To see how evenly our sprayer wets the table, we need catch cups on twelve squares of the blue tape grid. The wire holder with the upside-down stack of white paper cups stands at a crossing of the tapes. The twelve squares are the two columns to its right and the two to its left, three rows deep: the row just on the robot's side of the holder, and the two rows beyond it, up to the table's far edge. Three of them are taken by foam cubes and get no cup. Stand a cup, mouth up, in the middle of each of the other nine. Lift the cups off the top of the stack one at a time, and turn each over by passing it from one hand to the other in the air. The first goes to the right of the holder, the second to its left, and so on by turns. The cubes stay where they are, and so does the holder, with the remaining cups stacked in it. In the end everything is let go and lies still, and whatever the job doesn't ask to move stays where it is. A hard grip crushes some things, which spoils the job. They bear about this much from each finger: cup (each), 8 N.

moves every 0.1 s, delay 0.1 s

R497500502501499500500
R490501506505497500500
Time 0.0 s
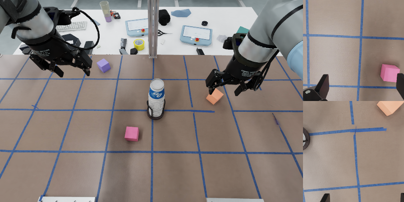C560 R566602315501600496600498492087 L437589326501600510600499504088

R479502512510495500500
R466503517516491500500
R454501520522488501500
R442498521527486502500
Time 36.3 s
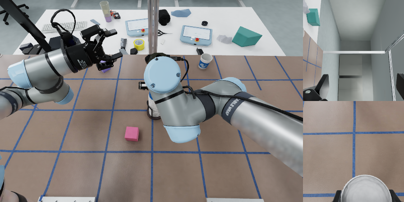C560 R508620336501586550600500499061 L477574352587500550500400500088

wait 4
R500501500
R500502500
R500502500
R500502500
hold
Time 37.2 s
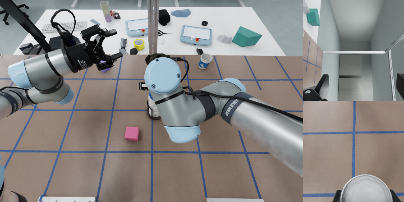C560 R508621336501586550600500499061 L477574352587500550500400500088

hold
hold
hold
R500501500
R500502500
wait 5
R500501499
R500502499
R500503500
R500503500
R500503500
R500503500
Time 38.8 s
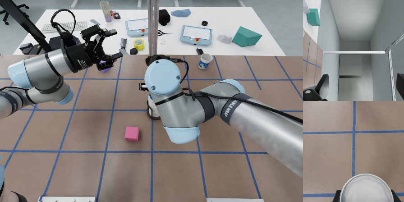C560 R508622336501586550600500499061 L477574352587500550500400500088

R500502500
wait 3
R500485500
R500449499
R502413495
R503399493
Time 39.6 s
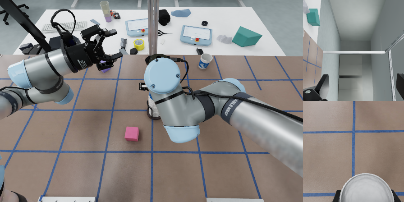C560 R508619336501587550600499499061 L477574352587500550500400500088

R503418493
R503443493
R502467495
R501482497
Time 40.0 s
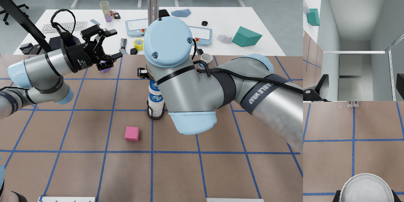C560 R508600335501587550600500499061 L477574352587500550500400500088

R500490499
R500493499
R500495500
R500497500
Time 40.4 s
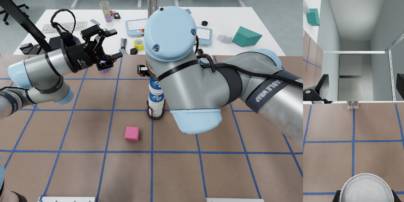C560 R509597334501587550600500499061 L477574352587500550500400500088

hold
hold
hold
hold
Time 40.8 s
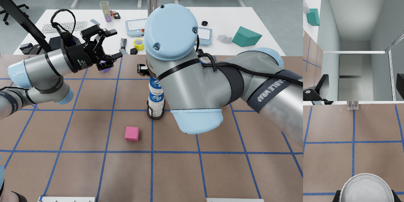C560 R509596334501586550600500499061 L477574352587500550500400500088

R499502502500501501500
R495502506501502505500
R490503514502504510500
R483503523503507517500
R477502532504509524500
R472500541505511531500
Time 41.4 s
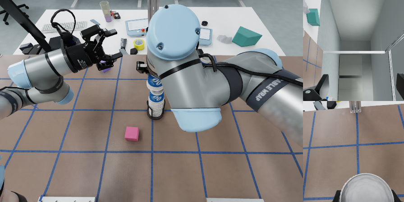C560 R506596338494585553599510495061 L477574352587500550500400500088

R469496548506512537500
R468491553506512542500
R468485555506512546500
R470479555506510549500
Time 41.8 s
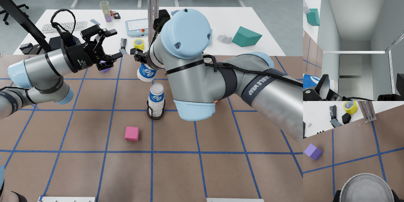C560 R499594348477578558592536488061 L477574352587500550500400500088

R474473552506508550500
R480469546506505551500
R486466538506501550500
R492464528506498549500
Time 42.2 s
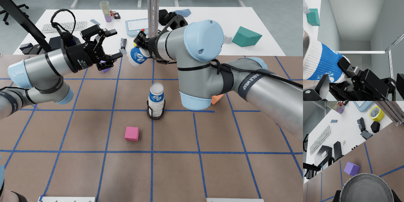C560 R493588361453559566568571485061 L477574352587500550500400500088

R498465518505494546500
R504468507505491542500
R508473497504489538500
R512479488503487533500
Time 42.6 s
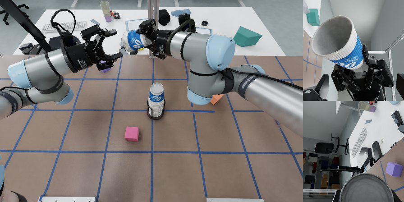C560 R491579367432532567535593492061 L477574352587500550500400500088

R514485481503486528500
R515492477502486523500
R515497475502486519500
R514501476501487514500
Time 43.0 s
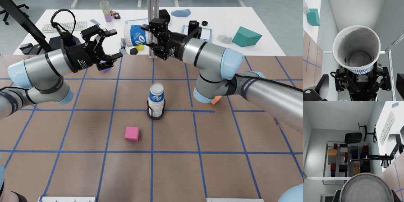C560 R494573363420510559511599498061 L477574352587500550500400500088

R512504479501489510500
R509505484500492507500
R506505489500495504500
R504504494500497502500
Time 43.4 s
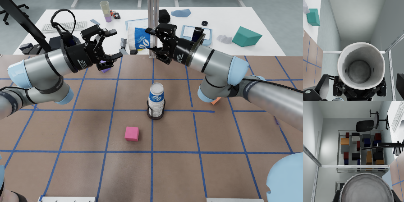C560 R497573358414501551502600500061 L477574352587500550500400500088

R502504497
R501503499
R501503500
R501503501
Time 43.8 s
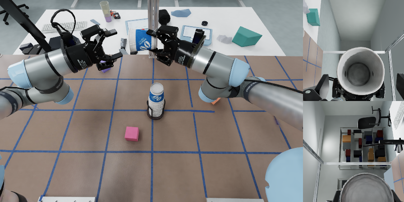C560 R497574356413500550500600500061 L477574352587500550500400500088

R501502501
R501502501
hold
hold
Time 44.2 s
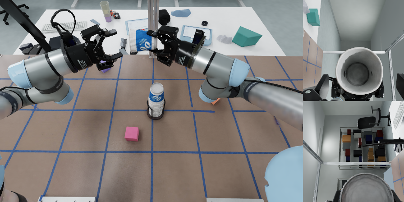C560 R498574357413500550500600500061 L477574352587500550500400500088

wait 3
L513501508
L539502522
L553503529
L547503525
L534502518
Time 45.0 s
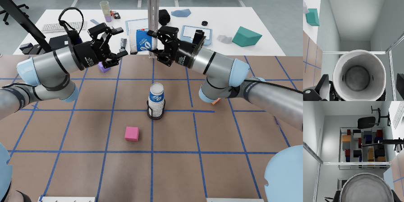C560 R498574357413500550500600500061 L483574356587500550500400500088

L520502510
L510501505
L505501502
L503501501
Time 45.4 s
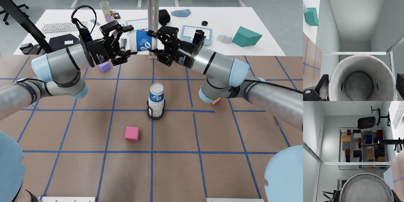C560 R498574357413500550500600500061 L490575359587500550500400500088

hold
hold
hold
hold
